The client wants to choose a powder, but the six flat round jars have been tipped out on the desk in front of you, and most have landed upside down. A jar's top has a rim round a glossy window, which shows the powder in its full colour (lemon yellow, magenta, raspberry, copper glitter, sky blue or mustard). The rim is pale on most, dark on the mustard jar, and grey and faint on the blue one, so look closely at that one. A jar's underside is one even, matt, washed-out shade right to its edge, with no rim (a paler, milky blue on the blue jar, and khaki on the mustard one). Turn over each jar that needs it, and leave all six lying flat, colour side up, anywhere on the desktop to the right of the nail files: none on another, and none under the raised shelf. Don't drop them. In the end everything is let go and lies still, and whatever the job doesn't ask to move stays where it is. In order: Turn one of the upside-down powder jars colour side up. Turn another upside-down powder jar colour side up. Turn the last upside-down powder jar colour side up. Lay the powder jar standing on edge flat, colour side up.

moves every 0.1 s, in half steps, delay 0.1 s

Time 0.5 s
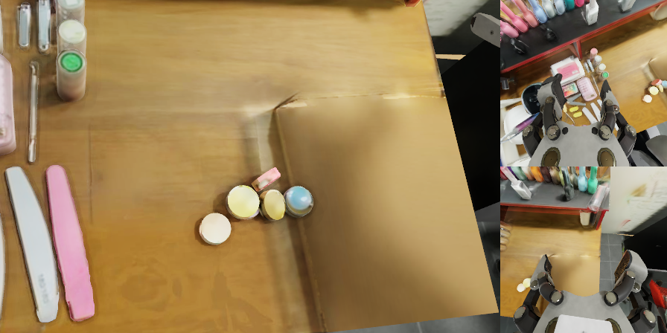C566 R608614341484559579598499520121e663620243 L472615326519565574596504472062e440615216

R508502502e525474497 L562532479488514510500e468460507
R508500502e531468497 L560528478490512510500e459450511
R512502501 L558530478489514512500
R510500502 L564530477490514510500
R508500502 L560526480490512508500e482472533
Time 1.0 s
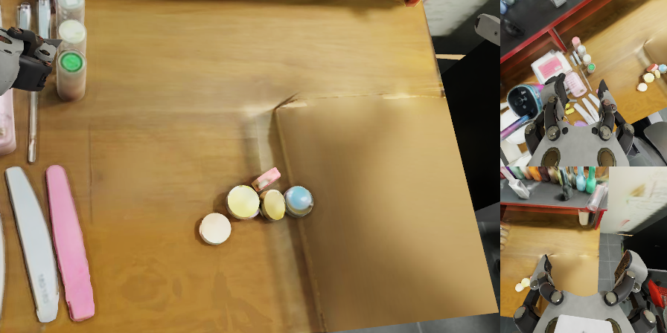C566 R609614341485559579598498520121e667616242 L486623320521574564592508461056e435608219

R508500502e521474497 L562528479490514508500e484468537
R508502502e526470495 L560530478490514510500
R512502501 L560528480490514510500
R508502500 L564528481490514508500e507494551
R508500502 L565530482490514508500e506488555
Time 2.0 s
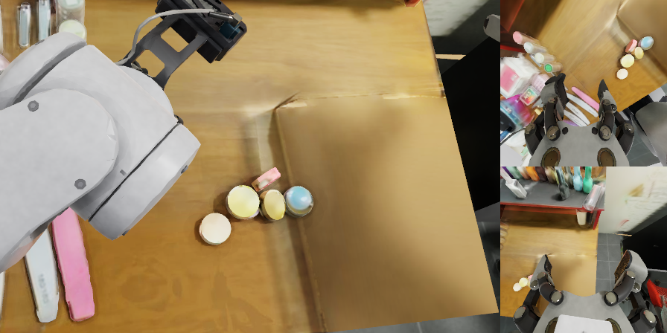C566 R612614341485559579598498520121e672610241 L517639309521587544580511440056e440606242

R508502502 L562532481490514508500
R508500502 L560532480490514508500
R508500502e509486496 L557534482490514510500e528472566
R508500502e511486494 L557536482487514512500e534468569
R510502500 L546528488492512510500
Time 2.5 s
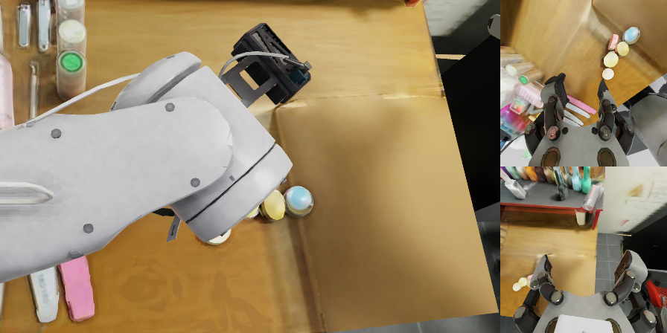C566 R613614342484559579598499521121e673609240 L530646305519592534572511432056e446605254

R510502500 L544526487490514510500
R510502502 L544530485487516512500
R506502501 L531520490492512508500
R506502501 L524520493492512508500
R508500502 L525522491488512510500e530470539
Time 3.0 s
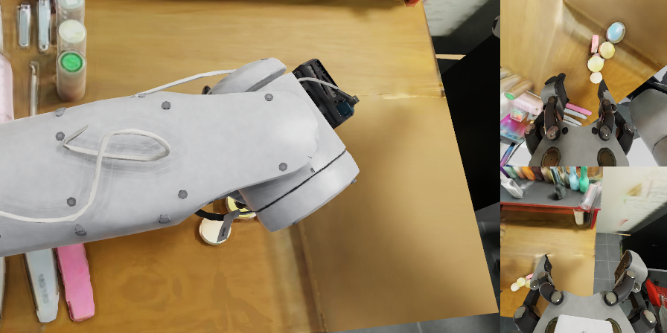C566 R614614342485559579598498520121e674608239 L541654301514596523562509422056e457601267

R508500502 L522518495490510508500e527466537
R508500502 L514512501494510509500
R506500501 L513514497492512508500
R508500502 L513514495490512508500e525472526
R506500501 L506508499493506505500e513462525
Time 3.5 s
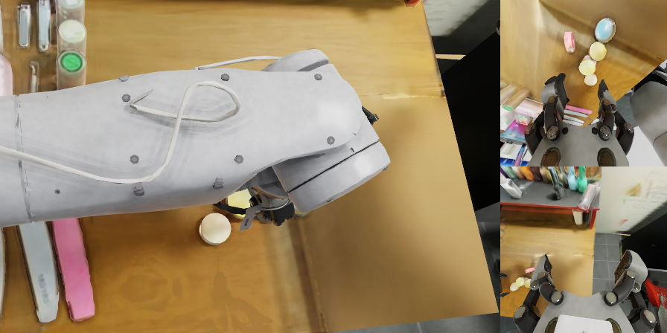C566 R616614342485559579598498520121e674608238 L546658299509599514554507416056e463597273

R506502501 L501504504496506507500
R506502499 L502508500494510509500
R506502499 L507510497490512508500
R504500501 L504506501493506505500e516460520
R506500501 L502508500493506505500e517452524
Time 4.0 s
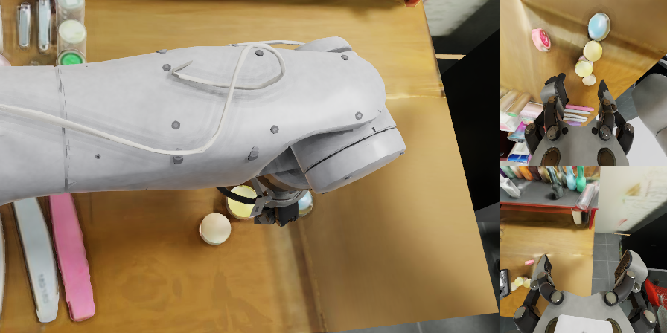C566 R617615342485559579598498520121e675607237 L547660298504600505546502411056e468591278

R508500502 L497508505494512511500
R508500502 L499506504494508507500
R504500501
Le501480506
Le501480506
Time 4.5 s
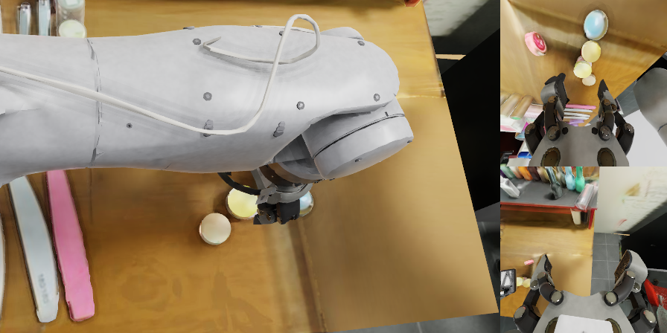C566 R618614342485559579598498520121e675607237 L548662298501600500542500409056e472586281

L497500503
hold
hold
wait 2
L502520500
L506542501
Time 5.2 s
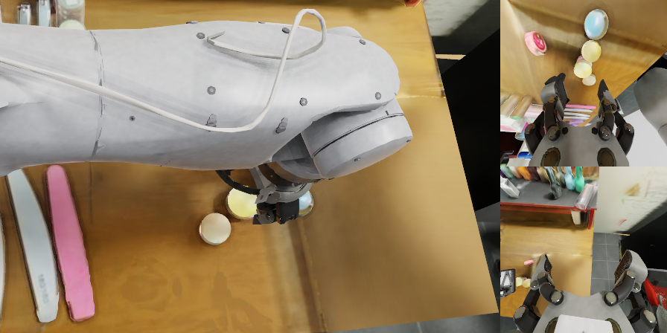C566 R618614342485559579598498520121e675607237 L548662298500600500542500409056e472584282

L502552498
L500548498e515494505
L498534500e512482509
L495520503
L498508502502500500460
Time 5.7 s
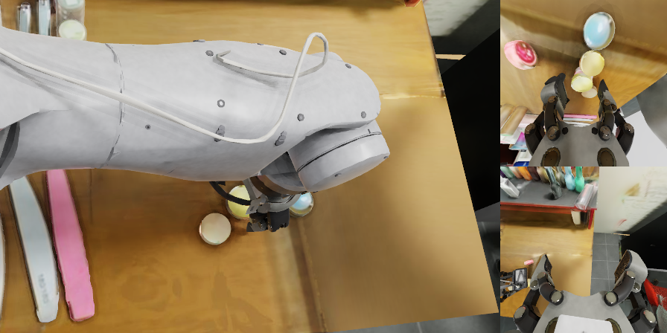C566 R618614342485559579598498520121e675607237 L548672299501600500542500409056e475584283

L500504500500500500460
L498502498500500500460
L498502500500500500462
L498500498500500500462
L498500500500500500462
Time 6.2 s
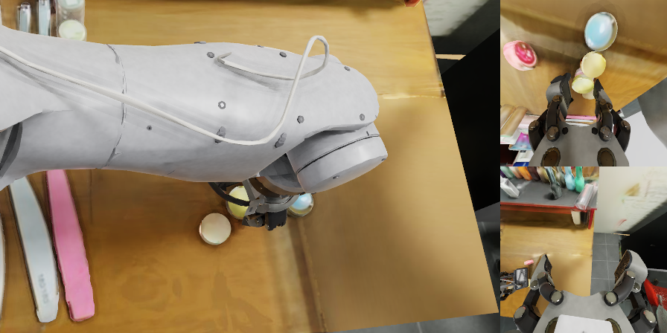C566 R618614342485559579598498520121e675607237 L548673299500600501542500409039e475584283

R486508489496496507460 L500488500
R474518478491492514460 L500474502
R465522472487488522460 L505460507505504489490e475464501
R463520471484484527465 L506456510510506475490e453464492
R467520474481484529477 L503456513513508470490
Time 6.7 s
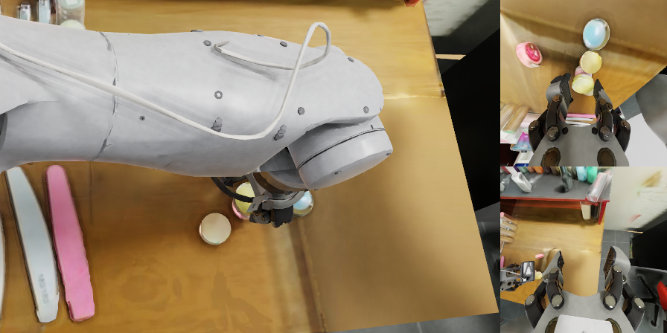C566 R612617338472562573596511527073e673610234 L550667299507600503540500409039e472581282

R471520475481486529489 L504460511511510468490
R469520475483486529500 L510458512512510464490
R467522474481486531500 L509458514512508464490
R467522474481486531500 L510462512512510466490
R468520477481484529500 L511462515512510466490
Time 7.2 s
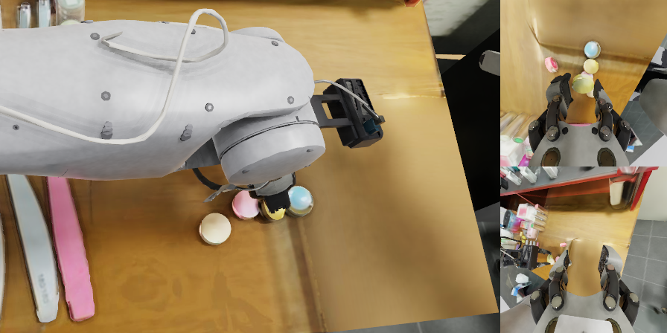C566 R604622331446562557584539537056e669617231 L552657302537592511532499405039e456578275

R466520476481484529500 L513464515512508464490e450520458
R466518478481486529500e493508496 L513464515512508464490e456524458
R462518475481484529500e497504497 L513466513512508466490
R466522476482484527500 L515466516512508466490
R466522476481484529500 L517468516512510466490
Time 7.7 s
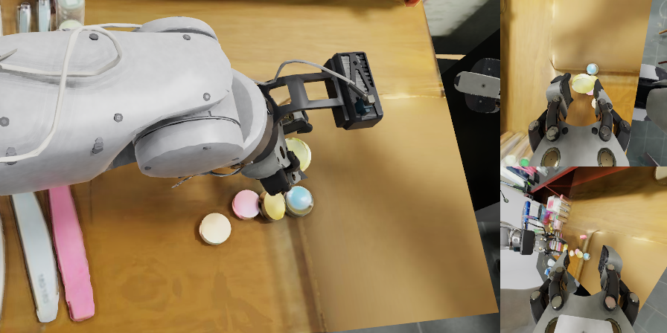C566 R596626325426554540567563540056e666620230 L557648306563576516524501403039e445581267

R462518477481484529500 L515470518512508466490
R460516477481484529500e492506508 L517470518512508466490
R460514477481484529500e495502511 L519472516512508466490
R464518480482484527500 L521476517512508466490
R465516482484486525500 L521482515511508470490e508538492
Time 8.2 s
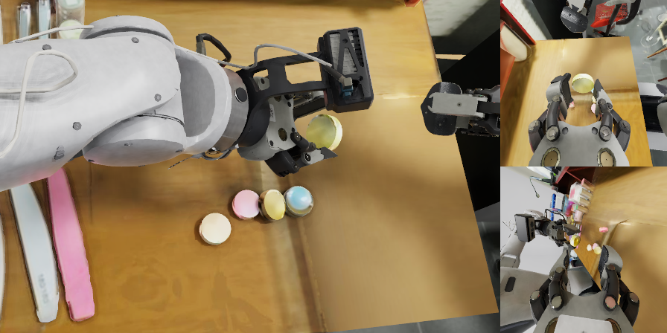C566 R586630318408536518540585535056e662623232 L563638310587546516515506401039e442586262

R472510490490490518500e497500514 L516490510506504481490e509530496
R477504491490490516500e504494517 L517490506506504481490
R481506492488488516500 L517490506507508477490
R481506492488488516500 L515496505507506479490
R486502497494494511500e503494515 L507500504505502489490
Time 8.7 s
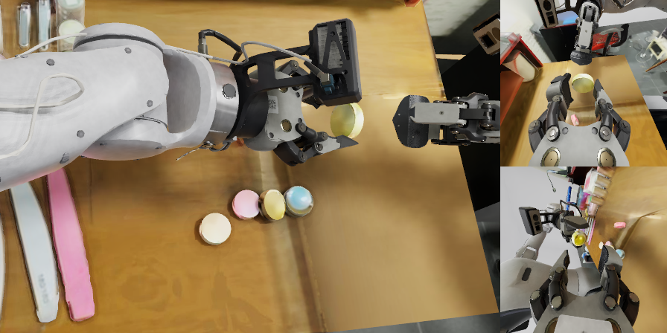C566 R580632316402521506521593529056e660625236 L568634313596525514511511401039e445593262

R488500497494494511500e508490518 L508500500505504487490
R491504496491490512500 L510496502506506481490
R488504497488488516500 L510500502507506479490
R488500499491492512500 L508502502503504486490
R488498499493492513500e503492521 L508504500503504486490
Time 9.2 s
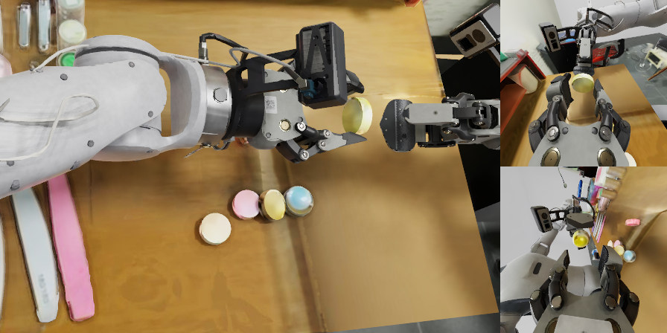C566 R578633315400509498508597522056e659625240 L570633313599510511509514401039e449598263

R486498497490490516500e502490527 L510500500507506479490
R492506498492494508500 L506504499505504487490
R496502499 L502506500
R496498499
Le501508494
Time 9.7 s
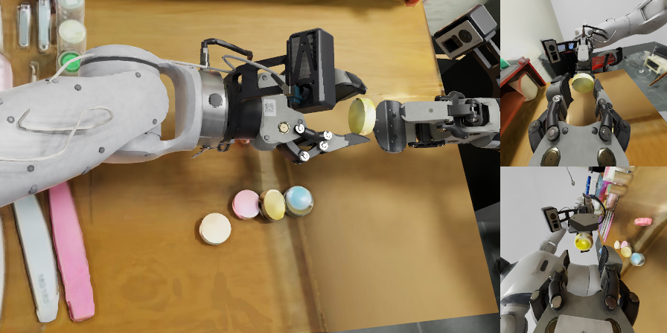C566 R576633315400501493499598517056e658624243 L571633314600500508508517402039e452601263

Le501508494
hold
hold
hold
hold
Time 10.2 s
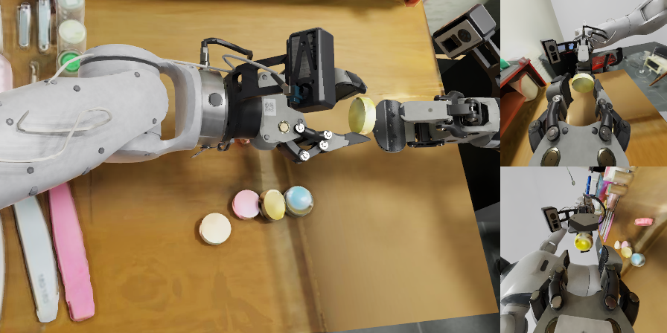C566 R576633315400500493499598517056e658625243 L571633314600500508508517402039e452602263

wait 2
R482498498
R462498496
R462496496
R474496496e506490511
R488496499500498500460e512486511
R498500498500498498460
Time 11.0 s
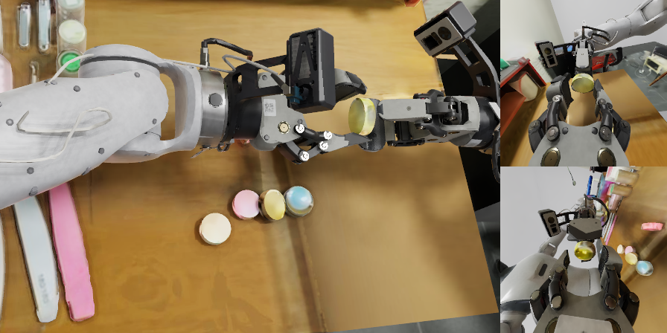C566 R569632314400500493498598517050e657625244 L571633314600500508508517402039e452602263

R502500500500500500460
R502500500500500500463
R502500500500500500463
R502500500500500500463
L500500500500500500515
L500500500500500500515
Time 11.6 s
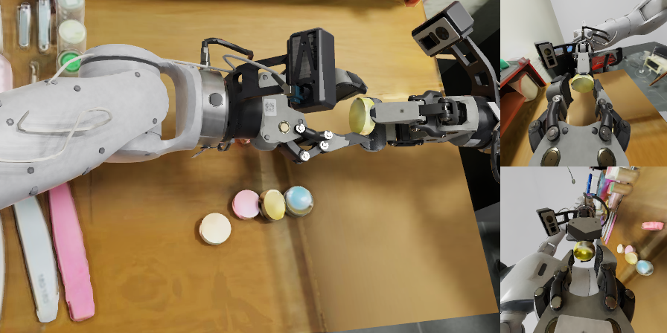C566 R569632314400500492499598517038e658624245 L571633314600500508508517402039e452602263

L500500500500500500513
hold
hold
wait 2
R514500501 L486502497
R528502502 L473504494
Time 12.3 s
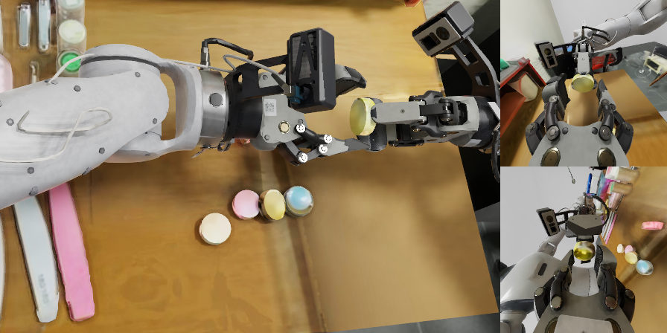C566 R570632314400500492499598518038e658623245 L571633313600500508508517402052e451602262

R538510502501502486490 L461508489497498512500
R541518499502502474490 L458512485493496523500
R542518497503500466490e553446501 L459510483491494531500
R542522497502500464490e552440503 L462512479492494535500
R540526495503500460490 L466512476492494535500
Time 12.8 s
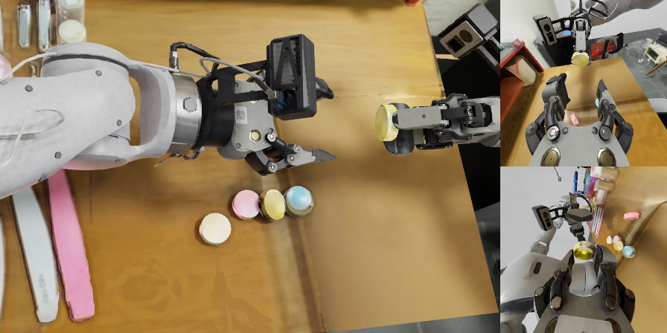C566 R579635314402518493516597519038e665617245 L562637310598519511508513401052e443596258

R538526494505500460490 L468514477493494533500
R536526494504498462490 L469518475493494533500
R534528493504500462490 L471520475492494535500
R532528493502500462490 L473520476490494535500
R531528490502498462490 L475518476490494535500e493490494
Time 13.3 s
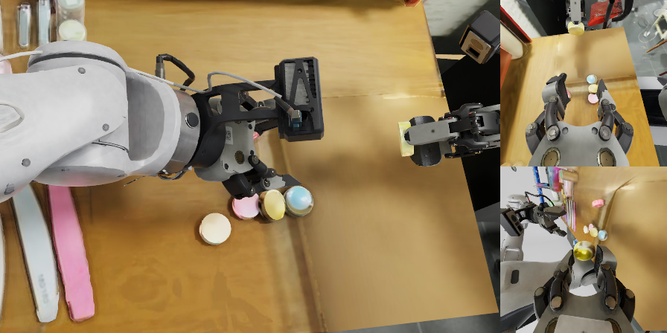C566 R588643313414550494548585521038e673606245 L553644304585550513511508401052e437588255

R528530492504498464490 L475522474492494535500e498496500
R528532492504498464490e513470507 L479520475493494533500
R526534492502500462490e510472510 L479524473490494535500
R526532493504500462490 L483524474490496535500
R522532493504498464490 L486526472493496533500
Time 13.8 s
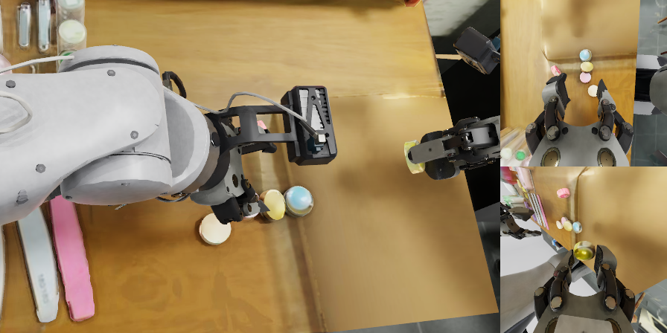C566 R595651311433574495572566522038e676600246 L547650299566574513515504401052e437586256

R523534491502498464490 L485528476493496533500
R516534491504498464490 L487532475490496535500
R508530492503498468490 L490530479491496531500
R502520492500498480490 L495518487496498520500e526512522
R499518496502498482490e493492523 L496516491496496520500e530514523
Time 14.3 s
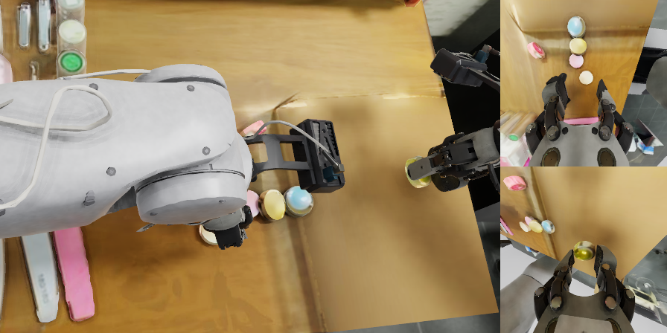C566 R602660310462592497589538524038e675600250 L542659293539592509519502402052e444585264

R502520498503500476490e492488527 L497518493495494523500
R502516498503498476490 L502516492493498521500
R497506497501498488490 L501508496495500511500
R495506497501498488490 L500506498497498514500
R498510500502500482490 L498508498496496520500
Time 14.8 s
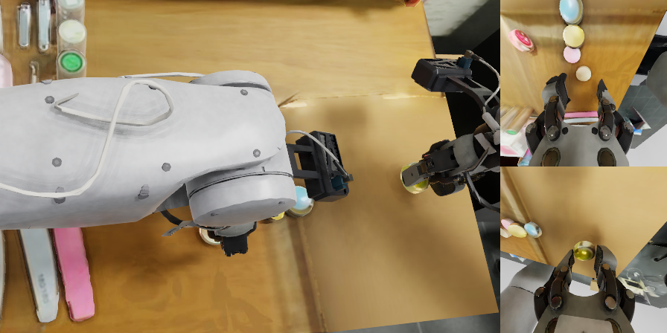C566 R603664309479598498595521524038e673598256 L540663291521598505522501402052e452587270

R495510497502498480490e485486538 L503510497496496520500
R493506496501498486490e491480533 L500506500497498514500e532472530
R498506502502498482490 L500506498495498515500e540464533
R497508503503498478490 L497508505495496523500
R492506498501498486490 L502506502497498516500
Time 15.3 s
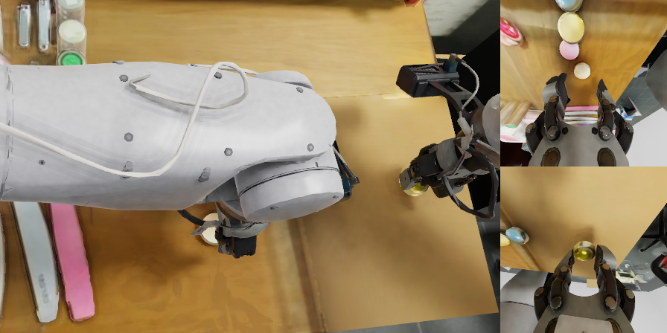C566 R604667309496600500597504524038e670597262 L540665290505600501525500403052e460584277

R492502500e494484517 L504502501
Re500484510 Le505480507
Le505480507
L499498504
hold
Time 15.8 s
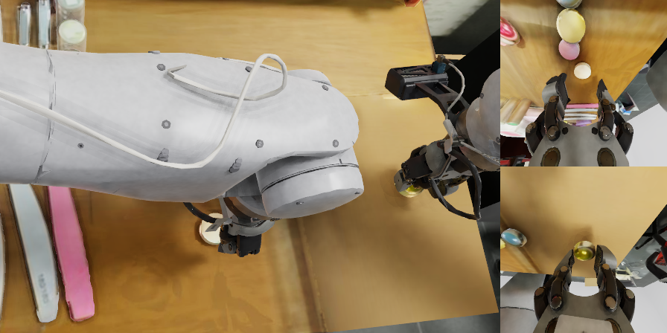C566 R603668309500600500597500525038e668595265 L540666290500600500525500403052e465581280

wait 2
R500514500 L502518500
R500528500 L502540500
R499536496 L500548498
R497534493 L499544496e515502505
R497524495e498490508 L500530498e513492507
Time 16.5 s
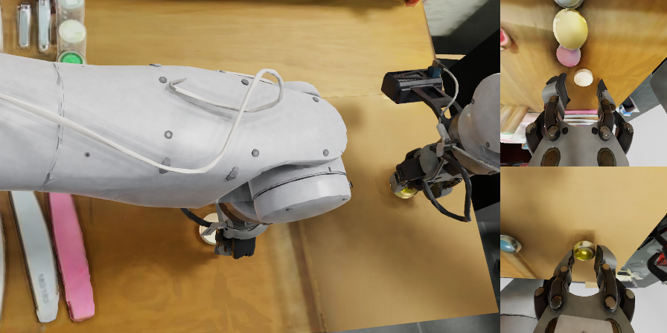C566 R604672310501600501597499524038e667596265 L540673291501600500525500403052e466583280

R497516495e500484510 L496518499
R500504502500498500516 L500508502502500500460
R500500502500500500516 L500504500502500500460
R498500500500500500514 L502502500500500500460
L500502498500500500465
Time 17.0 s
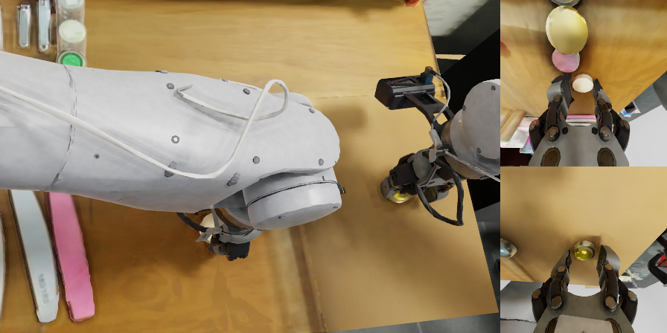C566 R603675309500600500597500525050e667595266 L540676291500600501525501403036e468583281

L500502498500500500465
L500502498500500500465
hold
R496486499 L500488500
R496472499 L502474500
R491458502499498514500 L507456508503502486490
R489452506498500526500 L509450514506504475490e450470485
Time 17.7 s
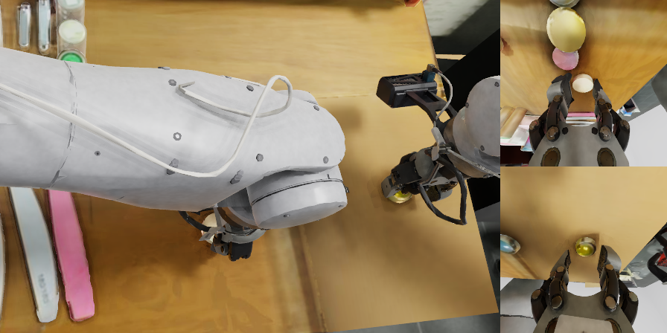C566 R602672309499600499597502525052e668594266 L541673290502600501525500403036e466581280

R488452510499502533500 L508450520509504469490e436474474
R487454505499502534500e530478466 L510450521510506465490
R485456505498502536500e528478467 L512452521510506463490
R486456509498500536500 L513452525510504463490
R483456511498502536500 L515454524510506463490
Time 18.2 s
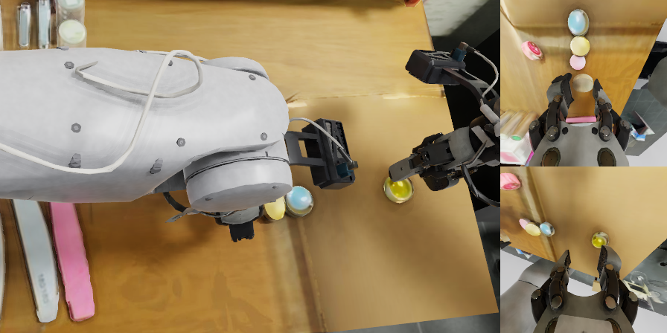C566 R597660310468595497591532525052e674590259 L544661295531595507520501402036e452577273

R484460509499502534500 L515456524510506463490
R480462508499502534500 L515458524510504465490
R478462507496502536500 L517460526508504465490
R475464509496502536500 L519462527508506465490e473522465
R475464509496502536500 L518462531510504465490e476524468
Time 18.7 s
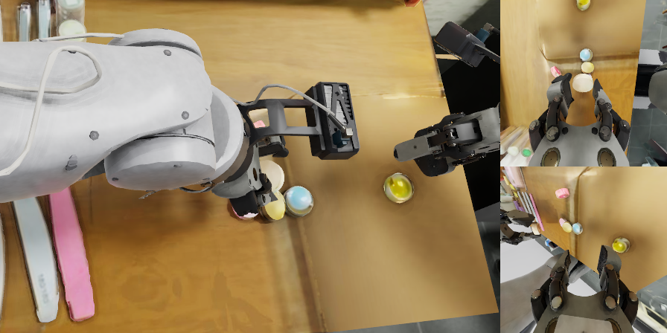C566 R590649311439579495576561524052e677589254 L550650301561578512514504401036e442578264

R474466507496502536500 L521464527510504463490
R472466508498502536500 L521464527510506463490
R470468508498500536500 L521468527508506465490
R468470507496500536500 L522468529508504465490
R464474506496500538500 L527472526508504465490
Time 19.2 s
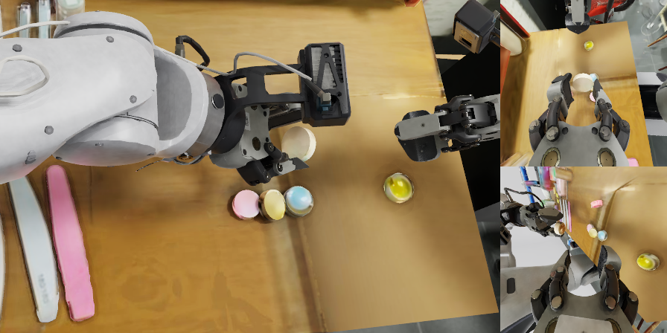C566 R583639313416554494552583522052e677591252 L556640308584553513511508401036e439583260

R460476504496500538500 L530474523508506465490
R467484503497500534500 L527482516509506467490
R473488500498500528500 L520490513508504473490
R482494500497502524500 L515496507505504479490
R490496500497500514500e490524498 L509498504503502488490e509524498
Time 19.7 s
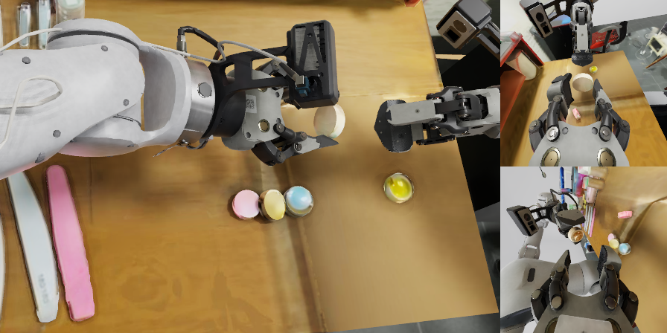C566 R575634314404527493525595520052e674596254 L562634312596526512509513401036e442590260

R492500500499500514500e488526497 L507498504503502486490e509528496
R487494501500500520500 L510494502504504480490
R486500499497500524500 L511498505505504479490
R490500498497500516500 L508500502503502486490
R490502498496500518500 L508502502503502484490
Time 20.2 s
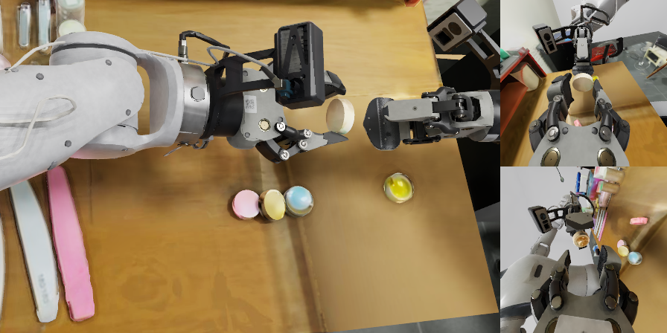C566 R572633314401512493510598519052e672602254 L565633313599510510508515401036e446596261

R490496498499500524500 L510496502505504479490
R492502498498500516500 L507502504503502486490
R496502499 L503502503
hold
hold
